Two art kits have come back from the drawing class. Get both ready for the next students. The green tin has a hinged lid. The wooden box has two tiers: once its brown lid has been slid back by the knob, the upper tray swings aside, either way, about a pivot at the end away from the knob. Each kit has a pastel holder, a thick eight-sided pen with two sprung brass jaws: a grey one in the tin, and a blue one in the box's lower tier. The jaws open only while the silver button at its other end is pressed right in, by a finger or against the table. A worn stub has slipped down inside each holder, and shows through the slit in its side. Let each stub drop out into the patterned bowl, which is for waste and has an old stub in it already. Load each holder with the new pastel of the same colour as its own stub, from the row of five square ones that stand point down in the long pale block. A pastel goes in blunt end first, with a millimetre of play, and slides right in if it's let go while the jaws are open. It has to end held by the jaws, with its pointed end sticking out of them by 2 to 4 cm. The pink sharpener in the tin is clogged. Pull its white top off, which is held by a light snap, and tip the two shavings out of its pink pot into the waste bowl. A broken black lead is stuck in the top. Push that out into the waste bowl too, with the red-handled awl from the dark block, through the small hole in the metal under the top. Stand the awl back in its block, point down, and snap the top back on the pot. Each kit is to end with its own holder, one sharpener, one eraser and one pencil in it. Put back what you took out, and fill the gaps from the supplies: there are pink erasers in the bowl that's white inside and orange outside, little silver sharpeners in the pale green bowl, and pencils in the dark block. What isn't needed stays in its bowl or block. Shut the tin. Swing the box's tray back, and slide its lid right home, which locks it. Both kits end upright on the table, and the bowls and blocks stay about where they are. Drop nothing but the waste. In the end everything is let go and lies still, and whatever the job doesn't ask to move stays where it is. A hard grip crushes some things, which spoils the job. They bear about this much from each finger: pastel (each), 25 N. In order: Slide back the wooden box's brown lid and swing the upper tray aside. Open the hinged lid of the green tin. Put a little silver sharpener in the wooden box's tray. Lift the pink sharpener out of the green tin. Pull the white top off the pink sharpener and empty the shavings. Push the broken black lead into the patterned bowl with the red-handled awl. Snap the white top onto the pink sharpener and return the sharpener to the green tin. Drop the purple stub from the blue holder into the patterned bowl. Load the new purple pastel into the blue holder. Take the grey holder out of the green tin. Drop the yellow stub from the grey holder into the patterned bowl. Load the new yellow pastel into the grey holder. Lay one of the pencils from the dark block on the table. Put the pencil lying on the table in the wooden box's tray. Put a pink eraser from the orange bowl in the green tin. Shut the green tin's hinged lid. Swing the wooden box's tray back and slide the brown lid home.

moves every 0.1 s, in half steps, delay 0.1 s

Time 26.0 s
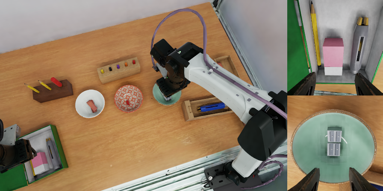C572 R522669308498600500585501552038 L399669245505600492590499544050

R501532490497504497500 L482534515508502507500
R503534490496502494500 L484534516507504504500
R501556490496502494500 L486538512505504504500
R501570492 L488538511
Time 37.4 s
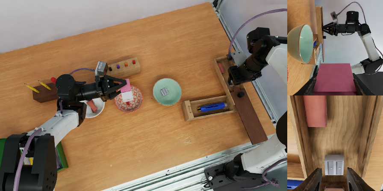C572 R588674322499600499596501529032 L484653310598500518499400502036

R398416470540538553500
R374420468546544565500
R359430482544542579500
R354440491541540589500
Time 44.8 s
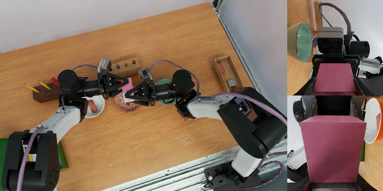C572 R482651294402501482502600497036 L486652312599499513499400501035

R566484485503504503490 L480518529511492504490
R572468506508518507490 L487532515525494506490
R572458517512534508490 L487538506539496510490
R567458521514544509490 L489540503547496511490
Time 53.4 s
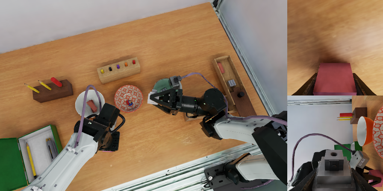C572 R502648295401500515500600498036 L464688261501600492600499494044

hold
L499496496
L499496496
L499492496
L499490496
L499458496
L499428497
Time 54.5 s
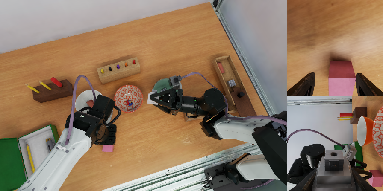C572 R502648295401500515500600498036 L460678268501600496600499499052

L401402592525490506500
L400410596525492506500
L400418602527492507500
L402432603525492508500
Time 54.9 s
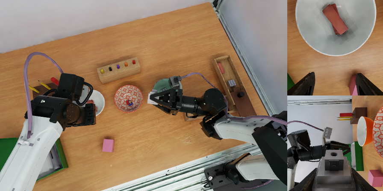C572 R502648295401500515500600498036 L444663284500599511599499511052

L400440602523490507485
L400438609525490508484
L399438612527490507490
L398442614527488507500
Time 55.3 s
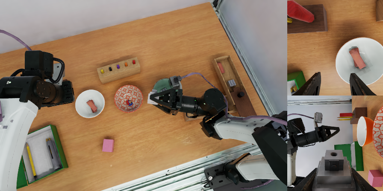C572 R502648295401500515500600498036 L427654301495597524598500521037

L424466585522494505500
L453490556513498504500
L481504527507502504500
L493498527510504503500
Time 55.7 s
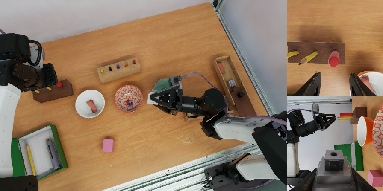C572 R502648295401500515500600498036 L414652313491595531596499529037

L495490528511506504500
L496486524511506504500
L497486522510506503500
L498488520510504503500
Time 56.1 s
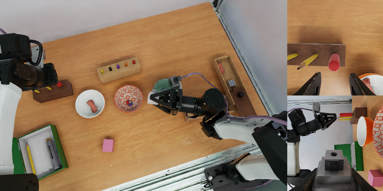C572 R502648295401500515500600498036 L414652314491594532596499529037

L498488518510504503500
L498486518510504503500
L497488516508504502500
L499490510506504502500
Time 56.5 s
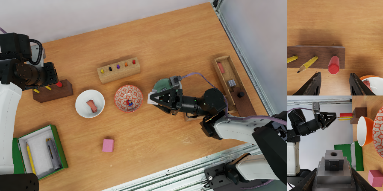C572 R502648295401500515500600498036 L413652315491594533596499528037

L500492506
L501492504
L499494502
L500494500
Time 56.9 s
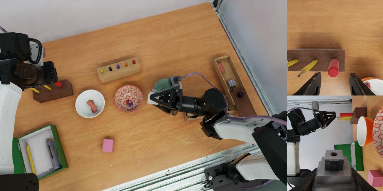C572 R502648295401500515500600498036 L413652316491593535596500527037

L500496500
hold
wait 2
L498524499
L496544501
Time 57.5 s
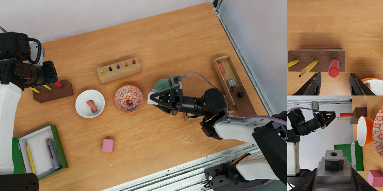C572 R502648295401500515500600498036 L413651317490593536596500527037

L495560503
L496560499
L499544502
L499536502
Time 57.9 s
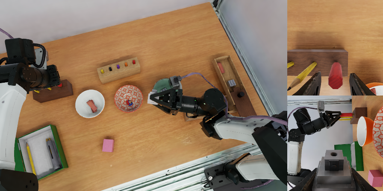C572 R502648295401500515500600498036 L412659317491594534596500527037

L500526500
L500520500
L501514496
L502514492
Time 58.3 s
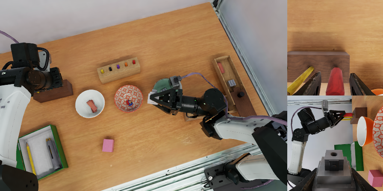C572 R502648295401500515500600498036 L412664317490593535596500527037

L503514490
L502516488
L502512488
L503502490
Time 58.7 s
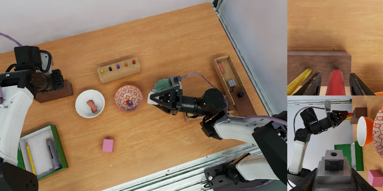C572 R502648295401500515500600498036 L412668317490593534596500527037

L502494492
L502490492
L502490492
L503490490
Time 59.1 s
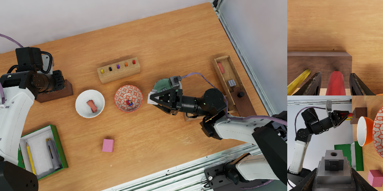C572 R502648295401500515500600498036 L412668317490593535596500527037

L503490490
L503490490
L502486494
L501488498
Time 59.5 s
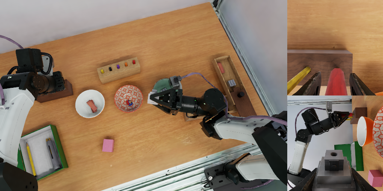C572 R502648295401500515500600498036 L412668316490593534596500527037

L500496500
hold
L500506500
L500506500
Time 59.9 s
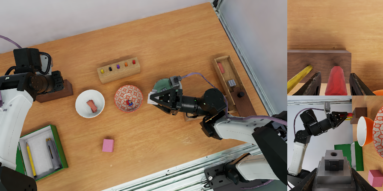C572 R502648295401500515500600498036 L412666316490593536596500527037

L500506500
L500506500
L500506500
L500506500
L500506500
L500506500
L502498501
L504494501
L506488502
L508482502
L508482502
L508484502
L506490500
L506494500
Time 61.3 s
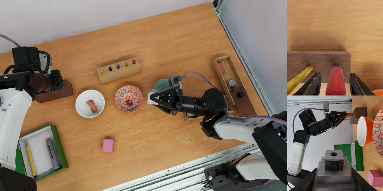C572 R502648295401500515500600498036 L412665316490593537596500527037

L508494501
L508494501
L506496500
L504502499
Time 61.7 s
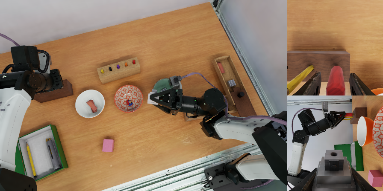C572 R502648295401500515500600498036 L412664316490593537596500527037

L505506497
L504506499
L504508501
L502506501
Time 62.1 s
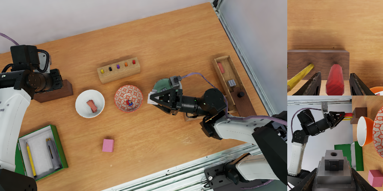C572 R502648295401500515500600498036 L413663316490593536596500527037

L499506502
L499504502
hold
hold
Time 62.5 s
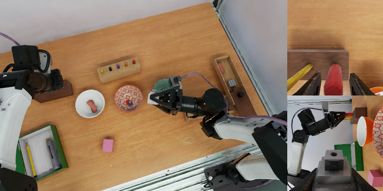C572 R502648295401500515500600498036 L413664316491593535596500527037

hold
hold
hold
L499498502500500500472
L499498502500500500472
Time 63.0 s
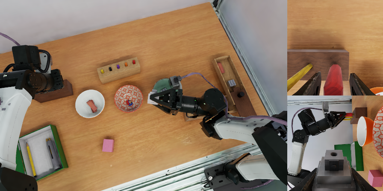C572 R502648295401500515500600498036 L413664316491593535596500527031

L500500500500500500483
L499502497500500500493
L499502497500500500493
L499502497500500500493
R486502504523506486490 L499480497
R474504509548512475490 L499458497
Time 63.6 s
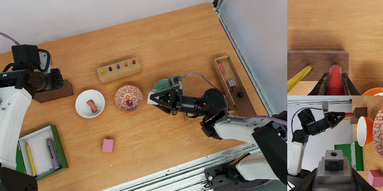C572 R502648295401501515500600498036 L413664316490593536596500527017

R463506516569518463490 L499436497
R460510521581520457490 L499424497
R462526528585524452490 L499426496
R465538531585528450490 L499432496
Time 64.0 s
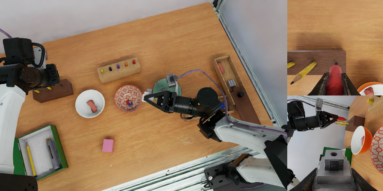C572 R497646295402507521513595527036 L413654317490592537596499527016

R466540533588528448490 L502436492
R466536533590528449490 L506440487494500500490
R467534538592528450490 L551448466496514494490
R468538540592530450490 L596454449499528491490
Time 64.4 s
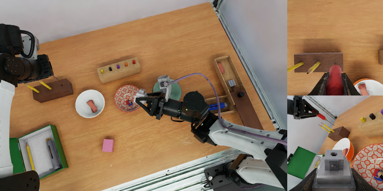C572 R491651296407516534534572560036 L413642319490591540596499527016

R469540538590530449490 L635456434500540487490
R468530540593530452490 L654428432511546485490
R466516540596528455490 L652404439519548485490
R466510540599528458490 L645406441522548484490
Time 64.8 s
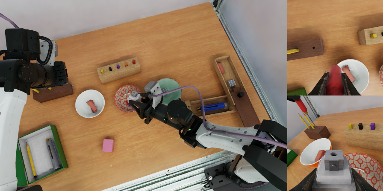C572 R485660298416523549554534577036 L432639311501593538599494511016

R471506537592526462490 L641418447522548484490
R474500534586524469490 L642432445520548483490
R482490530570520478490 L638440450519548485490
R486482525557518485490 L634440457522546484490
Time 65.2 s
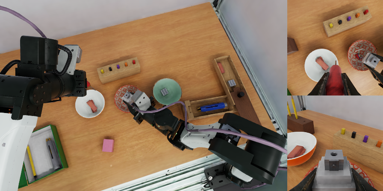C572 R480667302423518562561490579036 L454629303517589542599487489016

R493478517538514493490 L595464474519534487490
R494478511525510500490 L558490489513520492490
R498482506514506502490 L527504500512510495490
R497490503510506503490 L513502506511506497490
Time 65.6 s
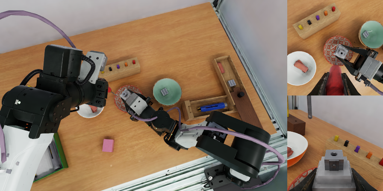C572 R479665304427510567563473573036 L469628299527587542595482474016

R497496501506504502490 L509490505512506495490
R497498501504504501490 L507476504514504496490
L508472502514504496490
L506474500512504495490
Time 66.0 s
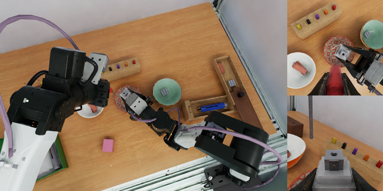C572 R479665305428508569564472571036 L469631300528587542595482474016

L505474497511504497490
L506474496511504497490
L506476496509504497490
L505482497507504498490
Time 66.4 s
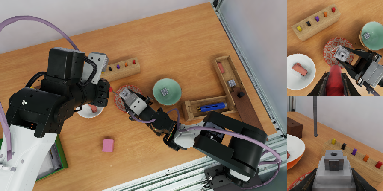C572 R479664305428508569565471571036 L469629299528585544595483473016

L504492501
L501502503
L501506503
L501506503
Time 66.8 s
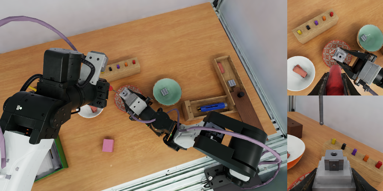C572 R479664305428508569565471571036 L470626299530584546594482472016

L499506502
L499506502
L499506502
L499506502
L499506502
L499506502
L499504502
L506510502501500498490
L510516503
L514518502503500497490
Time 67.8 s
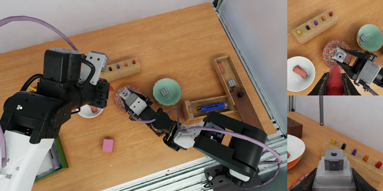C572 R479664305428508569565471571036 L470627299530584546594483471017

L512512502
L512506502508498496490
L512500502508496496490
L513502500508496494490
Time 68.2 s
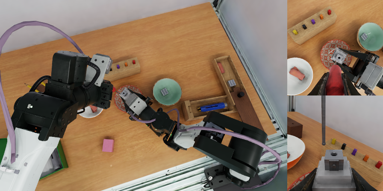C572 R479664305428508569565471571036 L472631300530584545594482470017

L511490499510496495490
L506482500510494495490
L502474501510494495490
L500470500510494495490
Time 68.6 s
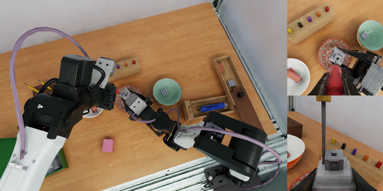C572 R479664305428508569565471571036 L473635300531584544593482469017

L500470500512494495490
L502470501512494495490
L500470500510494495490
L502470501509496497490
L501476504508498496490
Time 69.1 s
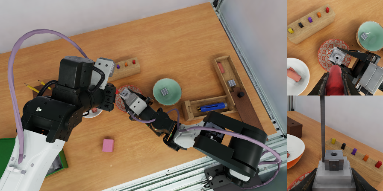C572 R479664305428508569565471570036 L473634299531583546594482470017

L503484505507498498490
L503488505
L504490506
L504492508
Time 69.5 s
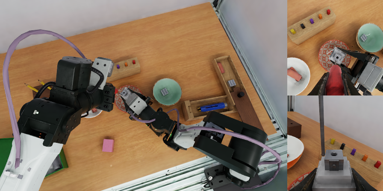C572 R479664305429508570565471570036 L473632299530582549594482471017

hold
L496516492493502502490
L495520490491502503490
L495520490491500503490
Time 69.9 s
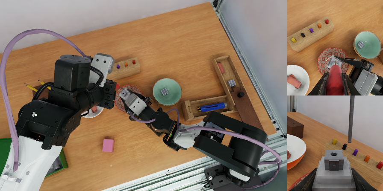C572 R478664304428508568564472571036 L474629301532579553594482470017

L495520490491500503490
L495518490491500503490
L494516492491500503490
L497514495493500502490
L499510497
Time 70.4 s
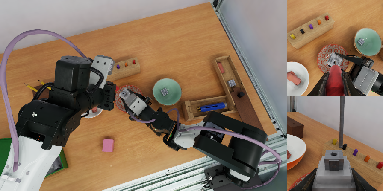C572 R478664304428508568564472571036 L474630300532580550594482470017

L501506503
L501504504
L503504505
L501502504
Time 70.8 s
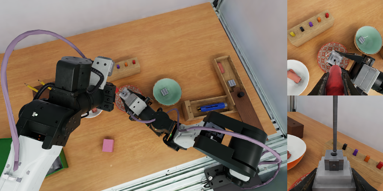C572 R478664304428508568564472571036 L474631299531581549594482471017

hold
L501494503
L502494501
L501494503
L499494502
L499494502
L501494503
L501496503
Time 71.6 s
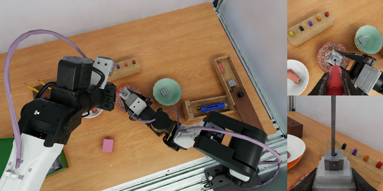C572 R478664305428508569565471571036 L474632299531582549594482471017

L500496500
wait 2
L496500501
L489500501
L489500501
L489500501
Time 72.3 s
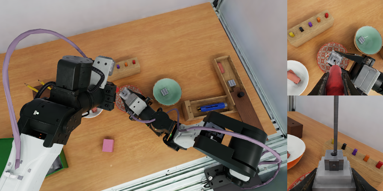C572 R478664305428508569565471571036 L474631300532581549594481470017

L491506501
L495512503
L497520503
L501526504
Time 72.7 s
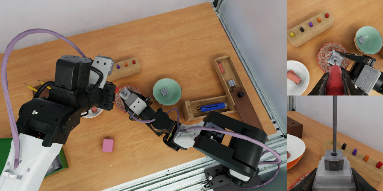C572 R478664305428508569565471571036 L474631300532581549594481470017

L501528504
L503526505
L503528503
L503528503
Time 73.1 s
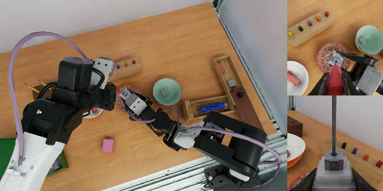C572 R479665305428509569565471571036 L474634300532581549594481470017

R497492501 L503526503
R497492501 L501518503
R497492501 L499514502
R497492501 L497512501
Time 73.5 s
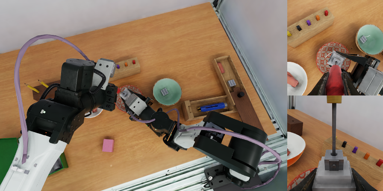C572 R479665305428509569564471571036 L474636301533581549593481470017

R497492501 L497512501
R497492501 L497512501
R497492501 L497510501
R497492501 L496504501
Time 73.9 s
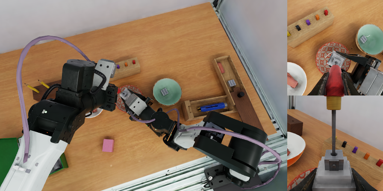C572 R479665305428509569564471571036 L474637301533581549593480470017

R497492501 L496502501
R497494501 L496500501
R497496501 L496500499
L496498499
